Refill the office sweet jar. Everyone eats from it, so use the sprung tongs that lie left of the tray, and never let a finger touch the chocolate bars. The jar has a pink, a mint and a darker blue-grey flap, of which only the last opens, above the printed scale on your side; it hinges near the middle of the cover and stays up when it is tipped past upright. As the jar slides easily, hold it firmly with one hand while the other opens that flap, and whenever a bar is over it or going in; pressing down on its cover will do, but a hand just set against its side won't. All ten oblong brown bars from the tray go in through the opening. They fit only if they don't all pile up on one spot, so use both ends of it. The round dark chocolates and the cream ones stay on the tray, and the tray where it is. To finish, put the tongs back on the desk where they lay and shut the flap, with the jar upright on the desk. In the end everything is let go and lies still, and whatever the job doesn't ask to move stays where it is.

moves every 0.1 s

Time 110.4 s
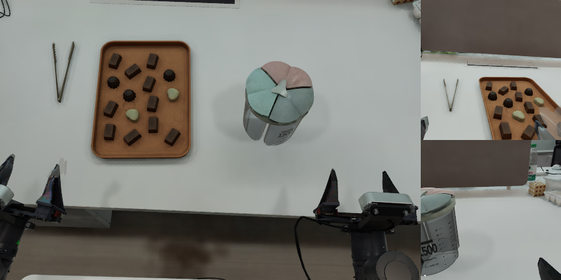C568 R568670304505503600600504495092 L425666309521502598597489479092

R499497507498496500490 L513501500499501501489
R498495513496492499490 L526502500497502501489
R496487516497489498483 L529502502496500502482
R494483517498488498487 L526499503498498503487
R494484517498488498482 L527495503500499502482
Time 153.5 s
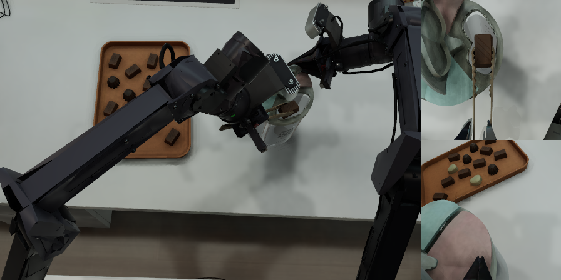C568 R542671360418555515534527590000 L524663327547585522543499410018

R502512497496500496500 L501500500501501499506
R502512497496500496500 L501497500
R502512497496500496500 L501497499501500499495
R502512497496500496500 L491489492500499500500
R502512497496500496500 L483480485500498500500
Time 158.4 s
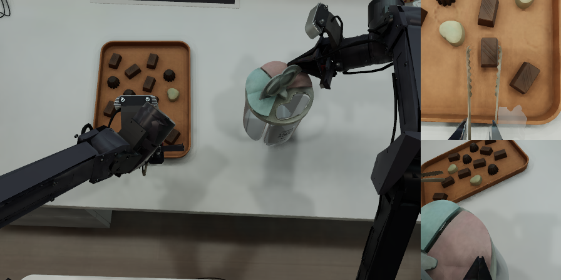C568 R542671360418555515534527590000 L469693327500589545600499502024

R502512497496500496500 L504511504
R502512497496500496500 L504511502
R502512497496500496500 L504506501501501499490
R502512497496500496500 L503502500
R502512497496500496500 L503500500500501499488
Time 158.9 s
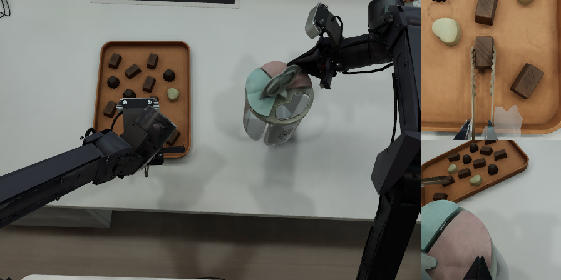C568 R542671360418555515534527590000 L470697328500589546600499502017

R502512497496500496500 L502499500500501499491
R502512497496500496500 L502483499500503499493
R502512497496500496500 L502467498501505499493
R502512497496500496500 L517456491502511498493
R502512497496500496500 L532456484503516498490
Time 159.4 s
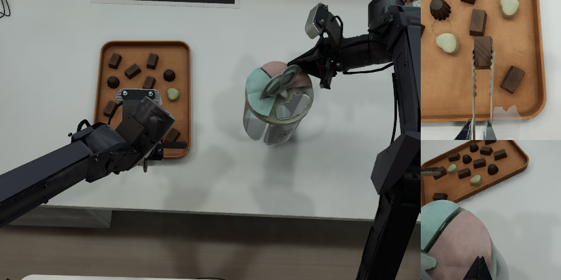C568 R542671360418555515534527590000 L473685326505588548600498494016

R502512497496500496500 L543462477502520499490
R502512497496500496500 L545465476503521499490
R502512497496500496500 L546467477503521499490
R502512497496500496500 L547467479503521499490
R502512497496500496500 L545469481503521499490
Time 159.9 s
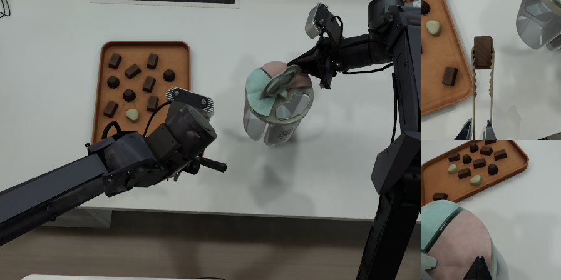C568 R542671360418555515534527590000 L496668316523584549592497462016

R502512497496500496500 L543471481503520499490
R502512497496500496500 L539476487502517499490
R502512497496500496500 L535481492502515499490
R502512497496500496500 L533488500502513499490
R502512497496500496500 L534490504502512499490
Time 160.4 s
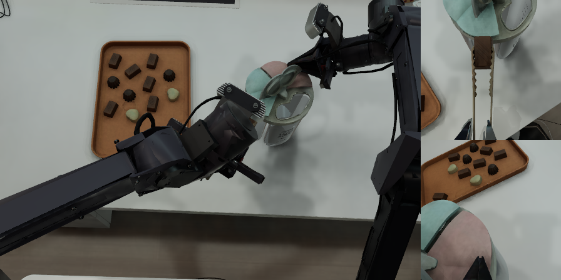C568 R542671360418555515534527590000 L512659313534582546582498443016

R502512497496500496500 L534494510501510499490
R502512497496500496500 L532497514501509499490
R502512497496500496500 L528500516500508499490
R502512497496500496500 L522501515500506499490
R502512497496500496500 L518500512500505499490
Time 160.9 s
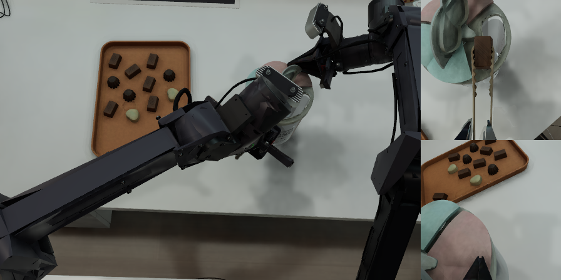C568 R542671360418555515534527590000 L526659321539581543575499434016

R502512497496500496500 L511498505500504499490
R502512497496500496500 L509498504500503499490
R502512497496500496500 L510498505500503499490
R502512497496500496500 L511499506500503499490
R502512497496500496500 L509500504500503499490
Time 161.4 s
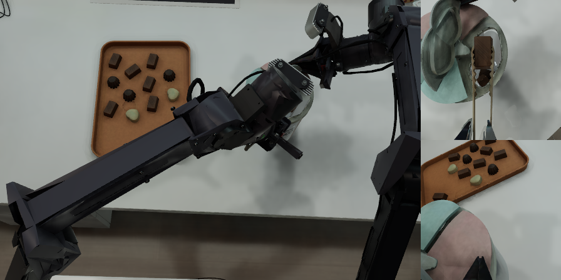C568 R542671360418555515534527590000 L530660324540581542573500432016

R502512497496500496500 L508498503500503499490
R502512497496500496500 L508497503500503498490
R502512497496500496500 L508498503500503498490
R502512497496500496500 L508498503
R502512497496500496500 L506498501
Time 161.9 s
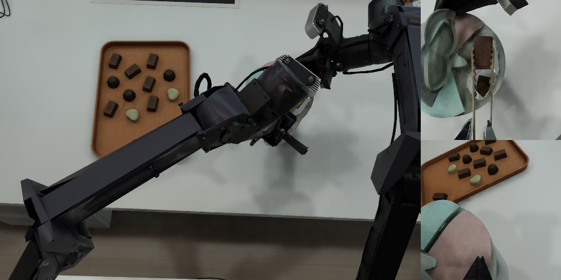C568 R542671360418555515534527590000 L533660326541581542572500430016

R502512497496500496500 L503497499
R502512497496500496500 L502497498
R502512497496500496500 L502496499
R502512497496500496500 L503496499
R502512497496500496500 L503496499
R502512497496500496500 L502497499
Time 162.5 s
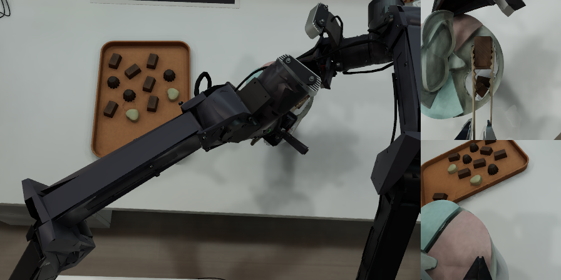C568 R542671360418555515534527590000 L533660326542581541571499430016

R502512497496500496500 L501498499
R502512497496500496500 L501498500
R502512497496500496500
R502512497496500496500
R502512497496500496500
R502512497496500496500
R502512497496500496500 L501502501
R502512497496500496500 L501505502
R502512497496500496500 L500508502
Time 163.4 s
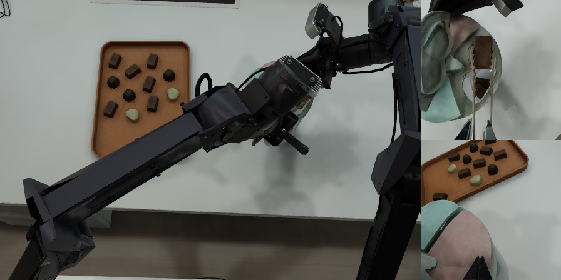C568 R542671360418555515534527590000 L534661326543581541571499429016

R502512497496500496500 L500508501
R502512497496500496500 L500504500500499500514
R502512497496500496500 L500500500500499500506
R502512497496500496500
R502512497496500496500 L499500500500500500495
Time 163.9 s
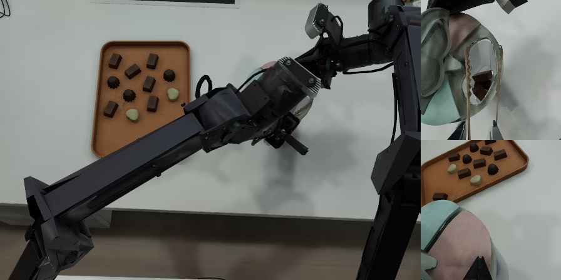C568 R542671360418555515534527590000 L534663327543580541571499429025

R502512497496500496500 L490494493
R502512497496500496500 L482486486
R502512497496500496500 L477483482500499500500
R502512497496500496500 L475489479500498500506
R502512497496500496500 L474498479
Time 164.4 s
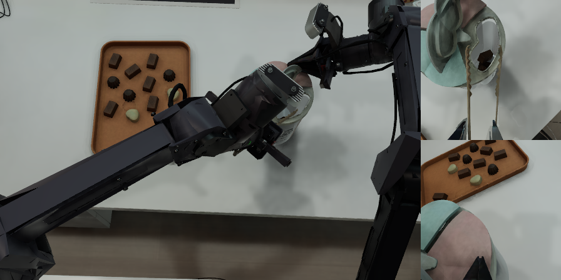C568 R542671360418555515534527590000 L524658319542581541571499430025

R502512497496500496500 L474500481499498501500
R502512497496500496500 L473501484499497501500
R502512497496500496500 L471503485499496501500
R502512497496500496500 L470508489499496501500
R502512497496500496500 L470511492499496501500
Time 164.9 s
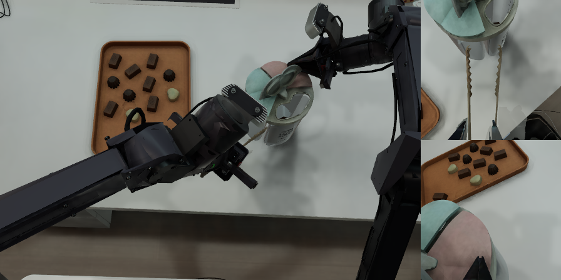C568 R542671360418555515534527590000 L510659311539583540573498432024

R502512497496500496500 L470515499499496502500
R502512497496500496500 L471518503499496502500
R502512497496500496500 L473520505498496502500
R502512497496500496500 L474521506498496502500
R502512497496500496500 L474522507498497502500
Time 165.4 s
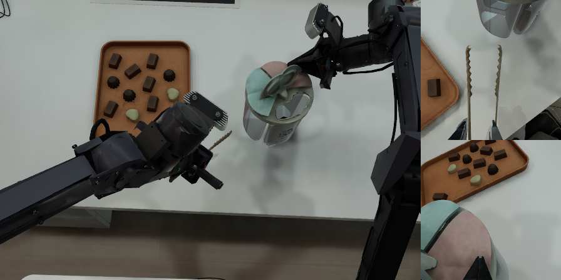C568 R542671360418555515534527590000 L496668313534585541578499438024

R502512497496500496500 L474522507498497501500
R502512497496500496500 L475522507498497501500
R502512497496500496500 L476521508498497502500
R502512497496500496500 L475522507498497502500
R502512497496500496500 L474522507497498502500
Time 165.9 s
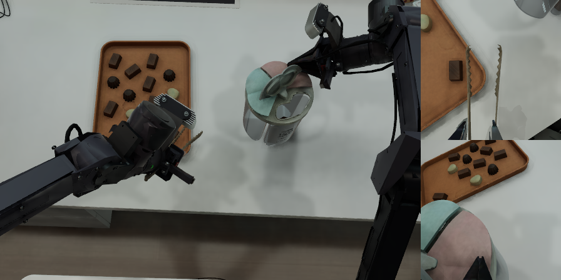C568 R542671360418555515534527590000 L483678317529587540582499443024

R502512497496500496500 L477521506498498502500
R502512497496500496500 L482518505498499501500
R502512497496500496500 L485515503499499501500
R502512497496500496500 L491509502
R502512497496500496500 L493509501
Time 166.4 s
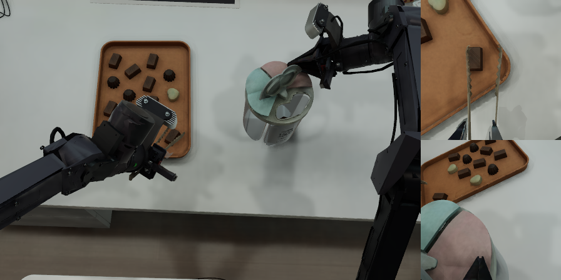C568 R542671360418555515534527590000 L475684319527588539584499445024

R502512497496500496500 L493510501499500501500
R502512497496500496500 L493510501
R502512497496500496500 L494509501
R502512497496500496500 L494509500
R502512497496500496500 L494509500498500500500
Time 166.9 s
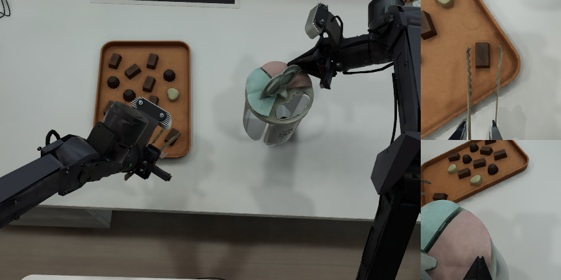C568 R542671360418555515534527590000 L473687320526588539584499446024

R502512497496500496500 L495509500
R502512497496500496500 L496508500
R502512497496500496500 L497506499
R502512497496500496500 L499504498
R502512497496500496500 L499503498
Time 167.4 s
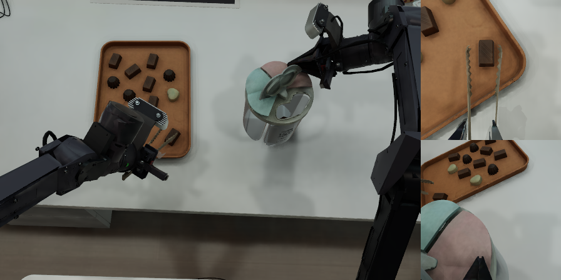C568 R542671360418555515534527590000 L471689321527588539584498446024

R502512497496500496500 L499503498
R502512497496500496500 L499503498
R502512497496500496500 L499503498
R502512497496501496500 L499502499
R502512497496500496500 L499502499
R502512497496500495500 L499502499
R502512497496500496500
R502512497496500496500
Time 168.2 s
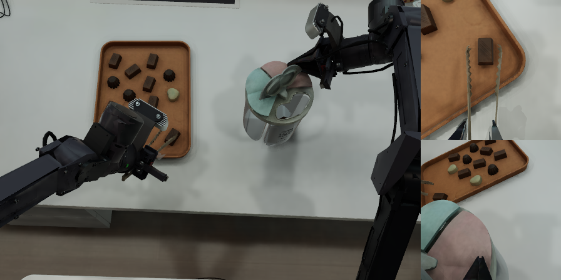C568 R542671360418554515534527590000 L471689320527588538584498446024

R502512497496500496500
R502512497496500496500
R502512497496500496500 L502509503500500501500
R502512497496500496500 L504517506499500501500
R502512497496500496500 L504519507
R502512497496500496500 L503515506
R502512497496500496500 L503507504501500499490
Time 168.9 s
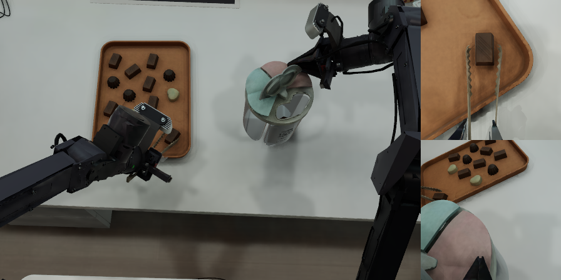C568 R542671360418554515534527590000 L472696321525590537584499446024

R502512497496500496500 L502502502
R502512497496500496500 L502499502501500500488
R502512497496500496500 L501499502501499500491
R502512497496500496500 L500484502501500500493
R502512497496500496500 L500469501501502500493
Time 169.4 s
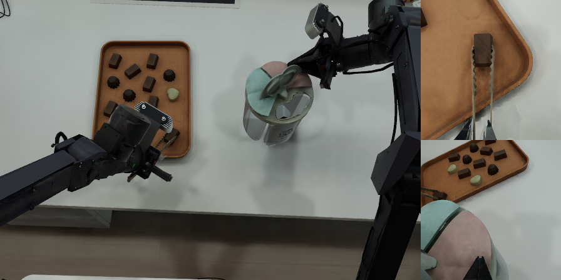C568 R542671360418554515534527590000 L472696322525590536584499446016

R502512497496500496500 L512457498502506499493
R502512497496500496500 L524454493502510499490
R502512497496500496500 L536458489501514499490
R502512497496500496500 L540462488501515499490
R502512497496500496500 L542465488501516499490
